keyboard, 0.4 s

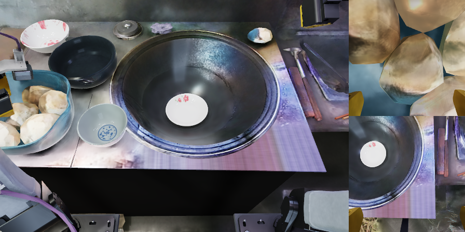R 269 217 337, -1 87 49, 100 1 0, 93. L -434 455 362, 14 98 -11, 54 -17 -83, 82. Camera 544, -1 82 57, 100 1 0

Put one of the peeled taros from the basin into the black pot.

L> f11 s4 k2 l1
